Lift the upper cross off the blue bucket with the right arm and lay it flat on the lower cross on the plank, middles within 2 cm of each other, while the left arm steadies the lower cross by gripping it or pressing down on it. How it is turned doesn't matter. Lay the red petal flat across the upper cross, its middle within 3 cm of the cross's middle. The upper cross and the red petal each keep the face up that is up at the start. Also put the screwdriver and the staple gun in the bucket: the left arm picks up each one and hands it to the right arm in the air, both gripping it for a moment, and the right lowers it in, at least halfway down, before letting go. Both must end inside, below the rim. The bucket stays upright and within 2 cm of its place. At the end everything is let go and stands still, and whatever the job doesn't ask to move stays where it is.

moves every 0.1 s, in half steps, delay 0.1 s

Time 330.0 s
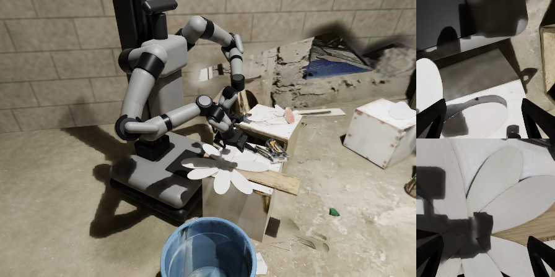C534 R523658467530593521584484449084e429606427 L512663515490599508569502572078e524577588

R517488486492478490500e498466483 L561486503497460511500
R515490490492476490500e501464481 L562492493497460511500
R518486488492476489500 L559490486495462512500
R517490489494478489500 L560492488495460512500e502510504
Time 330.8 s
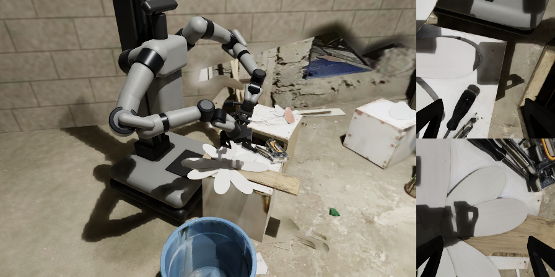C534 R531653465537589527592467481084e428597422 L536660514474596493520513597081e523574591

R518486490492476490500 L558492484495462512500
R517488489493478488500 L556494485496462514500
R520488482492478489500 L556494485496462514500
R520488482492478489500 L554494486497462511500
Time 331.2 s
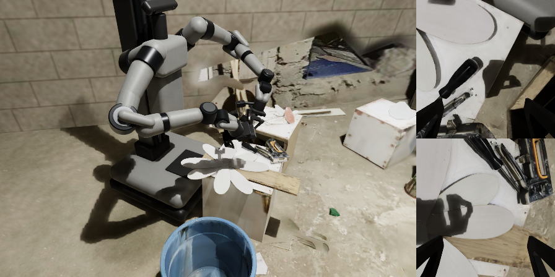C534 R533651466539586532592460498084e429594421 L547659512469593482492516598081e524575590

R521484484492478486500 L550494486497462511500e502520499
R518482488496480484485 L542496486497460511500e499520503
R517484489499484482485 L532500487499460510500
R512482489503488480491 L519504489500460509500
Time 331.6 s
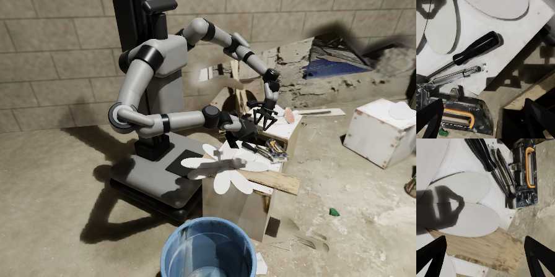C534 R537648465542583537586451512073e429593421 L558658509469591472464516592081e524578590

R508480489506490478500 L518498488501460506500
R503484489507492480500 L512498489501462506500
R501486490509492479500 L508498486500462504500
R503484494509492479500 L511496487502460504500
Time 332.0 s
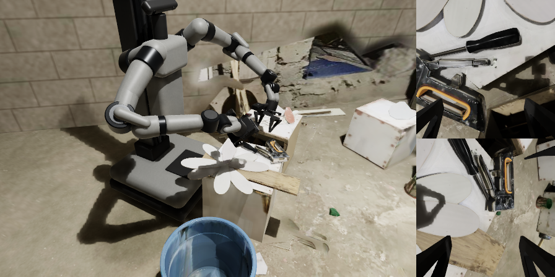C534 R539643464552573545576437516067e427593420 L562659508474590465439512578081e524578590

R502486492509492479500 L509498488503460505500
R503484494509492479500 L513494486502462504500e497506506
R504484491509492479500 L513494486502462504500e497510506
R504484491508492477500 L510496485500460504500
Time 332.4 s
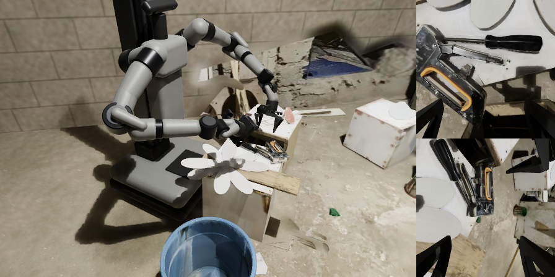C534 R540638465559560554563424515067e426594420 L565659506482591461419509558081e523577591

R504484491508492477500 L509500488502460504500
R503486494508490477500 L508498486502462504500
R506484494508490477500 L509496484500462504500
R506482494508492477500 L509496479500462504500
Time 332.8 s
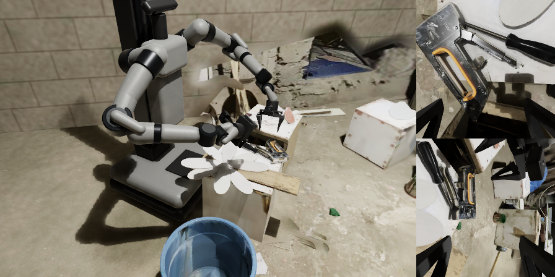C534 R540634464564546562549414513067e425596421 L568660505492591460406506532081e524579591

R507482496508492477500 L512494480500462504500
R507484496508490477500 L511494478500462504500
R507484496509490479500 L510496481500462504500e503540485
R505490497505496488500 L502498483499478503500e500532491
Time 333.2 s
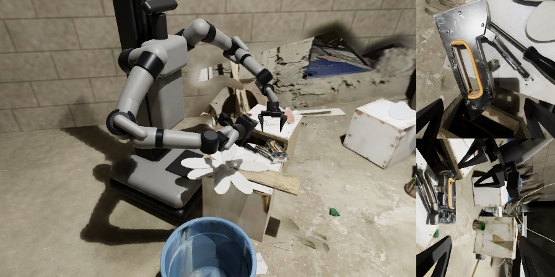C534 R541630463566530569534406509067e427601423 L572660503501592461400503505081e525583588

R504492498503496489500e507526512 L497502486499482503500
R503490496504494486500e508528514 L496504489500476504500
R505490497506494485500 L501498486500476504500
R504494498504496486500 L505494484499476503500
